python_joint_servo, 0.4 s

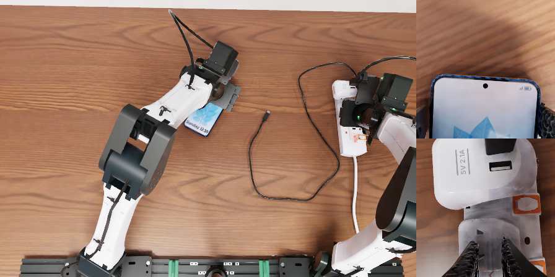R joints -18 106 59 -14 -9 -14, 412 -357 43, 52 -1 -86, -3 -100 -1, 16. L joints -30 133 99 -33 0 -2, 469 -5 14, 35 -17 -92, -45 -90 0, 76. Camera 29 37 898, 33 -2 -94, 1 -100 2
right.servo_j([-0.307, 1.846, 1.036, -0.238, -0.156, -0.243])
right.gripper.move(0.016)
left.servo_j([-0.531, 2.327, 1.731, -0.568, -0.007, -0.043])
left.gripper.move(0.076)

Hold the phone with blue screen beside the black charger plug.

right.servo_j([-0.310, 1.810, 1.028, -0.283, -0.159, -0.246])
right.gripper.move(0.015)
left.servo_j([-0.521, 2.294, 1.770, -0.659, -0.009, -0.045])
left.gripper.move(0.035)
